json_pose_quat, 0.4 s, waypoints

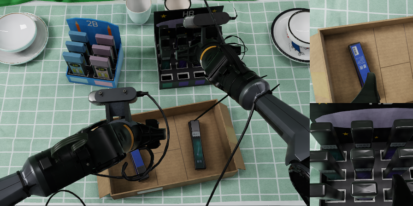R 465 -104 130, 67 7 -74, 11 -99 0, 22. L 227 48 175, 38 -17 -91, 1 -98 19, 64. Camera 4 -2 851, 39 2 -92, 1 -100 -1
{"right": {"position": [0.465, -0.104, 0.130], "rotation": [0.021, -0.930, -0.049, -0.362], "gripper": 0.022}, "left": {"position": [0.227, 0.048, 0.175], "rotation": [0.091, 0.976, 0.024, 0.195], "gripper": 0.064}}

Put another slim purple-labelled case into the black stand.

{"right": {"position": [0.464, -0.104, 0.126], "rotation": [0.021, -0.932, -0.051, -0.359], "gripper": 0.035}, "left": {"position": [0.228, 0.048, 0.175], "rotation": [0.090, 0.976, 0.023, 0.195], "gripper": 0.065}}
